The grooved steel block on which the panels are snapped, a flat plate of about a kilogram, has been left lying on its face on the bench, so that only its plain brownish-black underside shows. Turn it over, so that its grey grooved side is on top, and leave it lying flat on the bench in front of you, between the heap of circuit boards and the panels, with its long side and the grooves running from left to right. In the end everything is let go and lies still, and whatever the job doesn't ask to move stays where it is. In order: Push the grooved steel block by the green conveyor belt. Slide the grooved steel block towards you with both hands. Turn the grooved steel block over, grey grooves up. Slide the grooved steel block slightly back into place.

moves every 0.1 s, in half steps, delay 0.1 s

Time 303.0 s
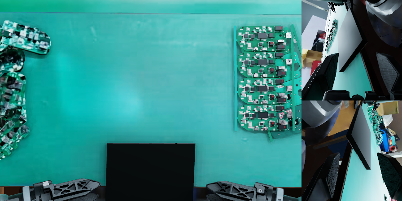C586 R533668225406527519484413546052e585617199 L489669224594529519483587454054e442624192

R496502474490498503500 L503502478492500498500
R496500474490498503500 L503502476490500499500
R497500478492500502500 L503502476490500499500
R497502482494500500500 L503502478490500499500
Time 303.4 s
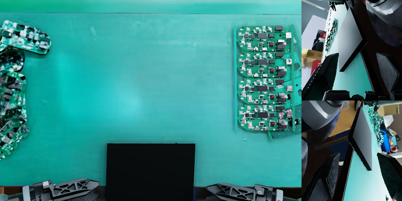C586 R533668225406527518484413547052e585617199 L489669224594529519483587455054e442623192

R497502482494500500500 L503502478490500499500
R497502484 L503502478490500499500
R497500482494500500500 L503500478492500498500
R491502482492498500500 L509502477490500499500
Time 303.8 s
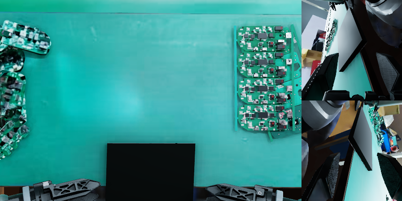C586 R533668224406527519484413548052e585617198 L489669224594529519483587454054e442623192

R485502483492498502500 L515502483490502499500
R477504483490500503500 L521502485490500497500
R471504480486500503500 L527500486490500497500
R467502480488500503500 L529500486490500497500
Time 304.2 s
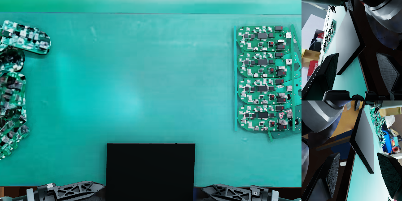C586 R531669224406528518483414549052e584617198 L491669223594530519483586451054e443624191

R467500480488498503500 L531498488492502496500e502500496
R465498486492500502500 L531498488492502498500e502498496
R465496488492500502500 L534498492
R467496490494500502500 L532496494
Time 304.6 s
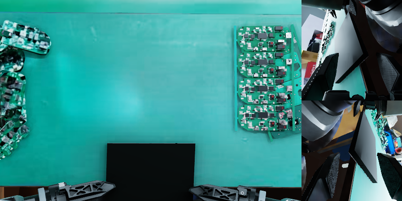C586 R526669224406529516483416551052e583619197 L495669223594530517482585450054e444625191

R471496488492500502500 L530496492496500496500
R477480491484502505500 L522480493488498495493
R484466495476504507500 L516466495478496493493
R490452499465506510491 L508452502465492490490
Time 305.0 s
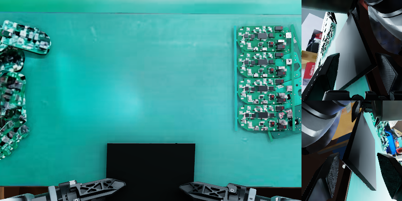C586 R523668224406530516483418554052e582620197 L499668224594531517482583447050e445625191

R494446504457510513491 L504444508457490486493
R495442522451514515489 L508442526451486485490
R494446538449516515493 L506446540449484485493
R493452550449518511491 L507454548449482489492
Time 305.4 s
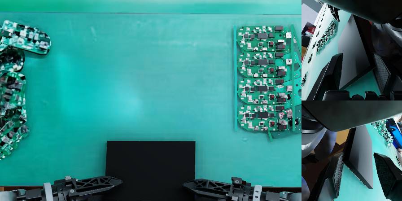C586 R523661226406532511486433572040e586615199 L498661225593533512485568428039e440620193

R493458556448520509493 L507460554449480491494
R495464550448520507492 L507466548450482495492
R495468546448522505495 L505470544448480495494
R496478542448522503493 L502478542448480497492
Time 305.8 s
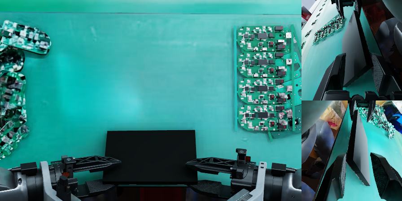C586 R524655235406533509493455589031e589611206 L498655234593535511493546411031e434616200

R496484542448522501495 L500484540450480499494
R498492542450522501500 L498492540450480499494
R502496540450522499500 L496498538450478501500
R504504536450522499500 L496504536450478503500
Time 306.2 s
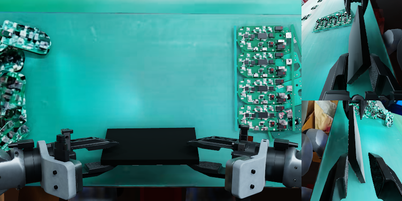C586 R523652243407536510503481598026e591608212 L498652242592538511504520402024e432613205

R504508532450522499500 L496508532450480503500
R500508526450522499500 L498510528450480503500
R497508520450522499500 L497510522450478503500
R495510516450520501500 L501512518450478501500
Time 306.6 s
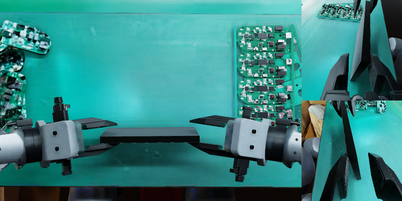C586 R524653250409540513517507598026e591608216 L498652249590542512516494402023e431613210

R493512516450520501500 L503512518452478499500
R493514518452522503505 L505516520452478497506
R495518522452522503505e491526513 L503518524452478497506
R495522522452522503507e489530515 L501522524452478497508
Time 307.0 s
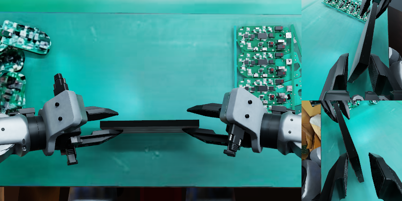C586 R523654254410543512528533590029e590610219 L499653254589544512528468410026e432615215

R498522526454522503505 L501526524454478499505
R500524526454522501507 L501530522454478499507e515530519
R497524522454524501505 L503530516452480499505e517530519
R499528518456522501506 L503530510452480499506
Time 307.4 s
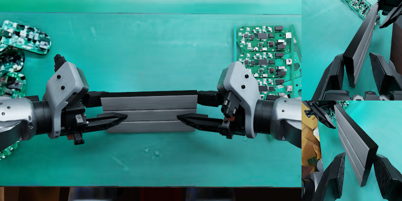C586 R521657260411544513538555574037e588615223 L499656261588546514540447425035e434619219

R499526512460520502500 L502524506458484496500
R498522508468514502500 L504520502466486496500
R498518504474510502509 L504516500474490496509
R498514502480508501509 L506510498480492495509
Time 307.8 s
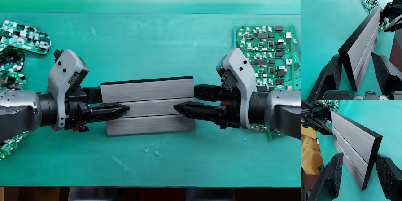C586 R521661262412546513545569556044e586618226 L499661263586549514548433444042e436623222

R500514502484508501505 L506508500484494495505
R500512502486506501500 L508502504488494495500
R498512502486506501500 L510500505490494493500
R498512502486506501500 L510498505490494493500
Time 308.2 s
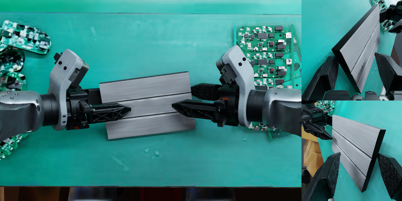C586 R521663263413547513547574548050e585619227 L499665263585552513551428454050e437624223

R498508502490504501500 L510494505494496492500
R500504500 L510492501498498494500
L508492500
L508492500
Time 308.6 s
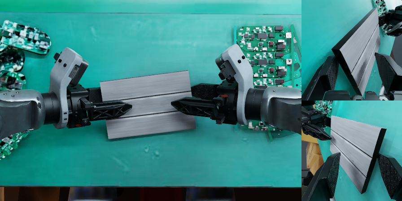C586 R521664264413548513548576543050e584620228 L499665264585551513551425458050e438625223

L508492498
L508492498
L508492500
L508492500
L508494498
L508492498
L508492498
L508492498
L508492500
R506500504 L500494502500502498500
R514502505500500496500 L492494504
R529502510502498492500 L477494509502504504500
R541502516505496488500 L463494514505504510500
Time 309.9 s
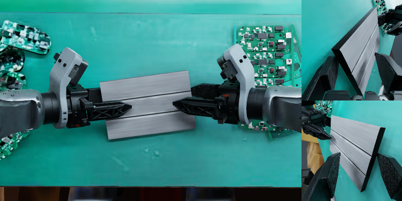C586 R522664264413548512548577542050e584619228 L498665264585551512551425458050e438624224

R553498517513492483500 L447490519515508515500
R559496517519488481500 L443484519519512515500
R554462505525484485522 L446450509527516510521
R546428499530482492522 L452426499529518510521
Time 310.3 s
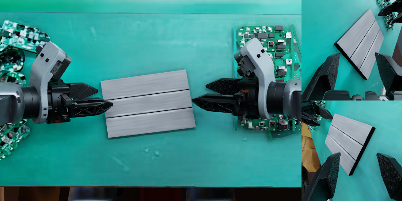C586 R531663265417555510552570549055e587613228 L490662265582556511553431451054e434618224

R531402488526484496523 L465406484524516507523
R519394485522486499512 L479394483522514501512
R504424494514492503506 L492424492516508499507
R496462502510496503500e503484490 L498462502510502499500e497484490
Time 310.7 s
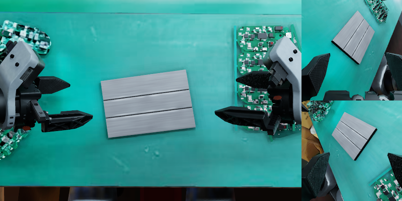C586 R538649263419558510550560563082e591600224 L484648262580558510551441438080e430606220

R494488506506500504500 L500486508e500508496
R502496508 L494498506
R506500508 L490502507
R506502508 L490504507
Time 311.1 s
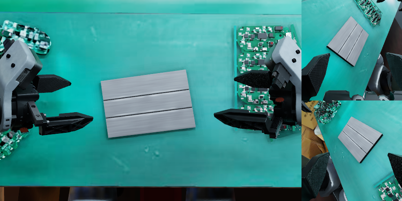C586 R537645262417555510547560564082e591598223 L485644262582556511549441436080e429605219

R506502508 L490504507
R506502508 L490504507
R506502508 L490504507
R506500508 L490504507
R506500508 L490504507
R504500506 L492504506
R504502506 L492504506
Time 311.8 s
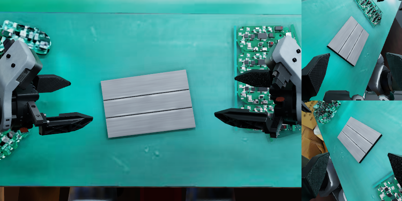C586 R537645263417555510547560565082e591598223 L485644262582556511549442436080e429605219

R504502504 L492502504
R504502504 L492502504
R504502504 L492502504
R504502506 L494502504
R504502506 L494502504
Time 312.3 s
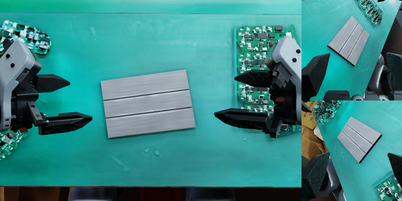C586 R537645263417555510547560565082e591598223 L484644263582557512550442436080e429605219

R504500506 L494502504
R504500506 L494502504
R504500506 L494502504
R506502506 L494502504
R506502506 L494502504
R504500504 L496502502
R502500504
hold
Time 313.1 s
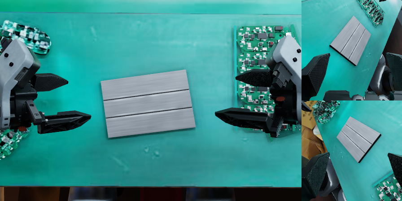C586 R537646263418556510548559565082e591599224 L484645263581557512551442436080e429605219

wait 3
R494508504504492498500 L506506502504506502500
R488514505508482496500 L510514501506512504500
R478526503512470491500 L520526501510520507500
R476538501513464487500 L522536497511524511500
R474544502515460487500 L524540497513528513500
